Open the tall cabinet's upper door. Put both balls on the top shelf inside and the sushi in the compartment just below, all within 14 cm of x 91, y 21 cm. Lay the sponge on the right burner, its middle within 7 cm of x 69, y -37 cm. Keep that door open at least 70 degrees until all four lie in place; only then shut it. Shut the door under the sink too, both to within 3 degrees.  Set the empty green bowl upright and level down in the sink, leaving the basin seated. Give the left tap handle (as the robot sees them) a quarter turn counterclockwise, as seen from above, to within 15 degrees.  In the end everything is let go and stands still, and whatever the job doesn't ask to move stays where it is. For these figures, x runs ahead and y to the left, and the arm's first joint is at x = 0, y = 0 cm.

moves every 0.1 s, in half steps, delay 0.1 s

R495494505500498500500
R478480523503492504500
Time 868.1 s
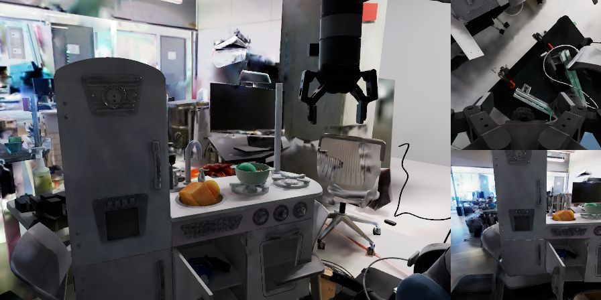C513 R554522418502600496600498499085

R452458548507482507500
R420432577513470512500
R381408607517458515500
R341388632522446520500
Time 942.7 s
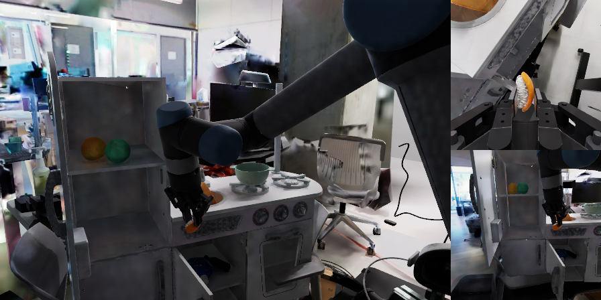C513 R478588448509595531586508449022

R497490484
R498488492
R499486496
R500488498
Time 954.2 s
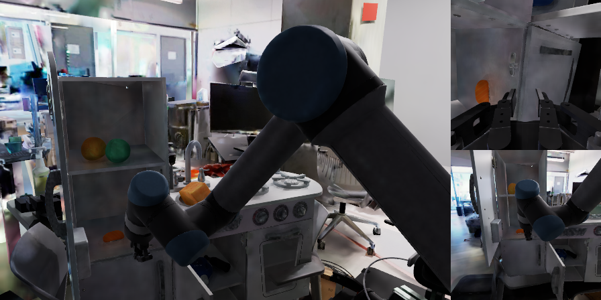C513 R442609451473578557544563435024

R540506488497492486500
R535504491498492488500
R535506491497492486492
R535508493497490486492
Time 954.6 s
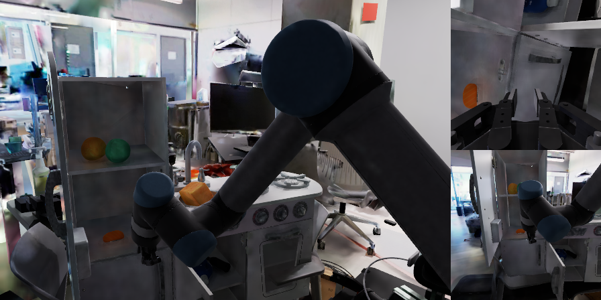C513 R447612450476580555550559436024

R536510495497490484492
R538512495496490482490
R540512496496490482500
R534510497497490484500
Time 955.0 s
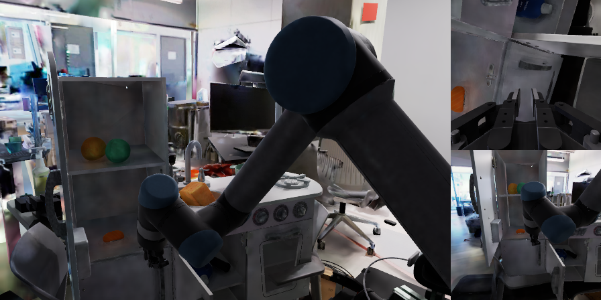C513 R452615449480583553556554437016

R536510497497490484492
R536510497496490482494
R536510495496490482494
R538512495496490482494
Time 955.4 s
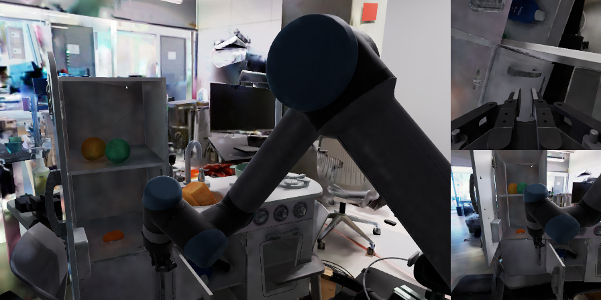C513 R456618448484585550563548439010

R540512496496490482500
R536510497497490484500
R537508501499488484495
R537508503499486484495
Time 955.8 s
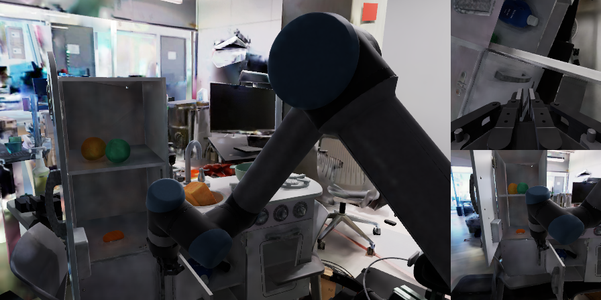C513 R461621447489587548569542441008

R540506504498484482495
R542506506498484482492
R532502506499488486500
R533498512502484487500
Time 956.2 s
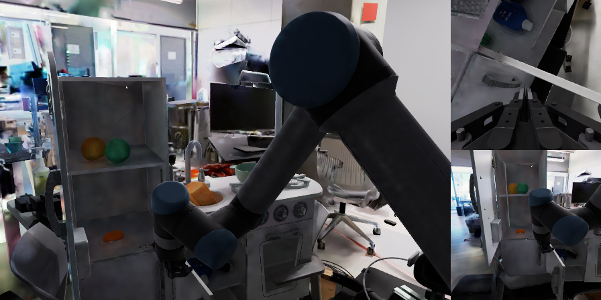C513 R466623447492588546576535445003

R534494516504480489500
R537492521504474489500
R535490524504474491500
R536488526506470491500
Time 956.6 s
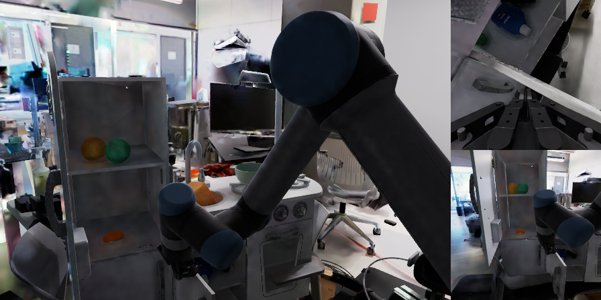C513 R470625448493588546582531453001

R534486528506468491499
R535486532506466491499
R528486527506470491499
R527486531506468491499
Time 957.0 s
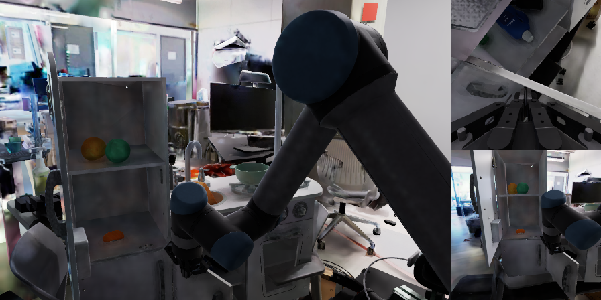C513 R475625451491588547589528465001

R525486534508464490499
R520486529507470493499
R521486533508466490499
R523484534508464490499
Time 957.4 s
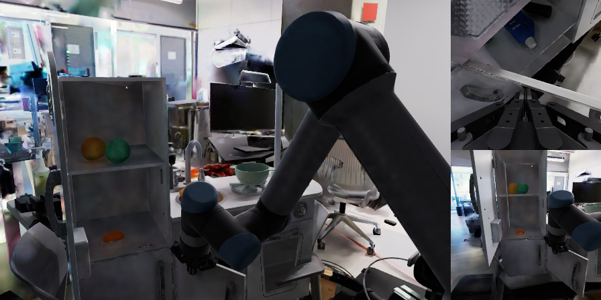C513 R478625454488587547594525478001

R521484535508464490499
R524484538508464488499
R526486538508464488499
R528486539508464488499
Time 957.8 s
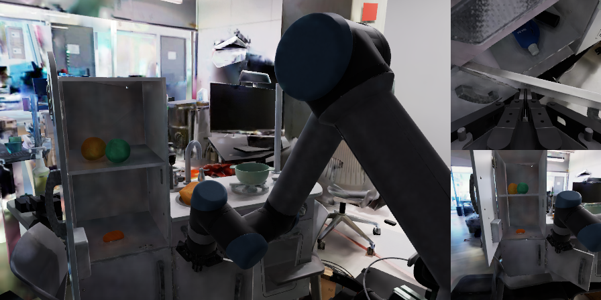C513 R481625458486587548598520493001

R523486534509470492499
R525486534509470492499
R525486534509470492499
R527486535509470492499
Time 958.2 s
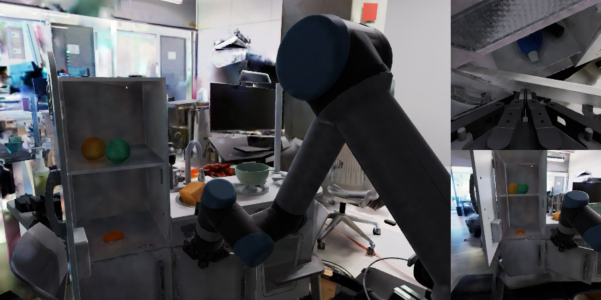C513 R484625462483586548599516507001

R525486534509472492499
R525486536507472493499
R526486538507474493499
R528486539507474493499
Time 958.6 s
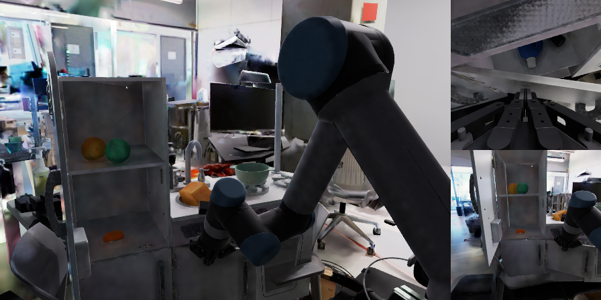C513 R488625466481586548597511519001

R529486541507474493499
R526486538507476495499
R526486540507478495499
R526486540507480495499
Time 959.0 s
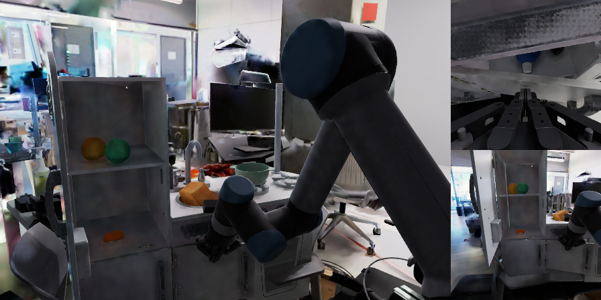C513 R491624470479585547595507530001

R527486542507480495499
R529488541507480495499
R529488543507478495499
R526490540507480495499
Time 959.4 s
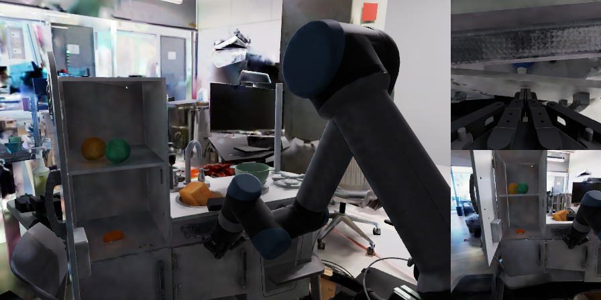C513 R495624474477585547592504538001

R523490536507482496499
R519492533505486497499
R513494526504490497499
R508496521504492497499
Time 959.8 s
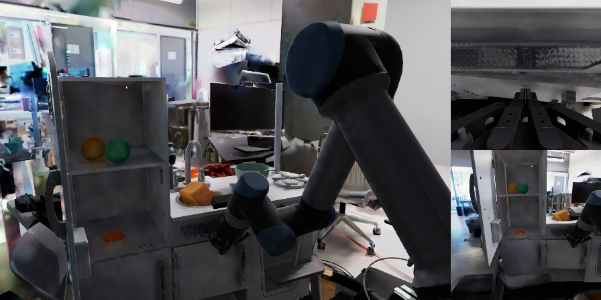C513 R498623478475584548589501545001

R505496515
R502496512
R505452497502498500514
R507408484
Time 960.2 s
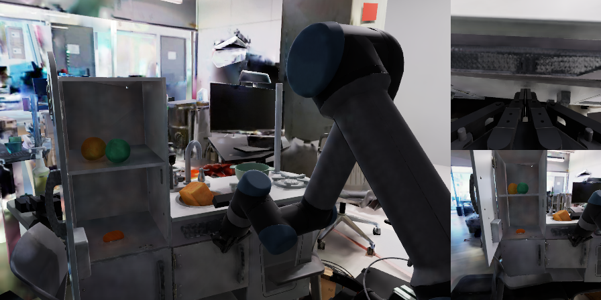C513 R498623480475584548589500547001

R502364479505492497524
R494332479511486494524
R485318485516480491536
R485356489515484493533
